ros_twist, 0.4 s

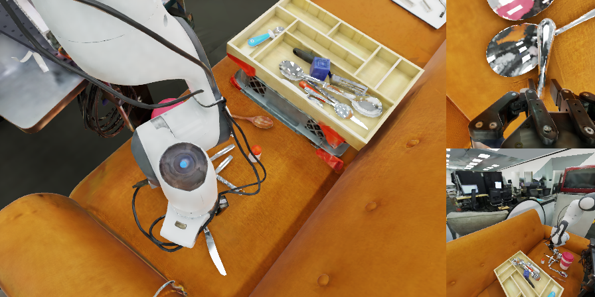R 475 -216 19, 1 1 -100, 58 81 1, 27. Camera 611 -325 730, -25 38 -89, 85 53 -1

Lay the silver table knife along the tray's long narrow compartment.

twist: {linear: {x: 0.000, y: 0.000, z: -0.001}, angular: {x: 0.00, y: 0.00, z: 0.00}}
gripper: {position: 0.027}
